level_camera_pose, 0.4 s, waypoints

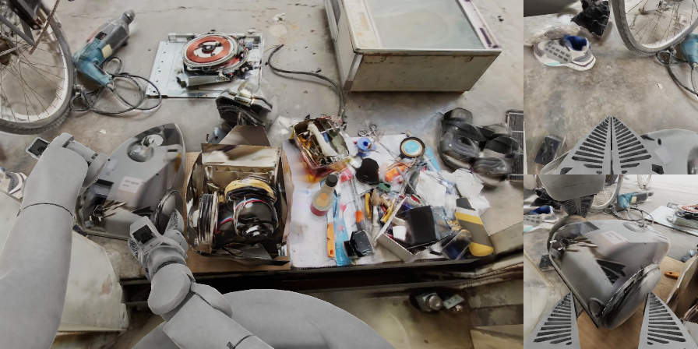R -275 734 254, -43 66 61, 80 -4 60, 120. L -492 703 383, -50 80 33, 43 -11 90, 0. Camera 827, 0 87 49, 100 0 0
R431684313457566561580496560120 L377676346450580533543489590000

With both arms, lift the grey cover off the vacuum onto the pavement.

R431683313457566561580496560119 L378676346450580534543488590000
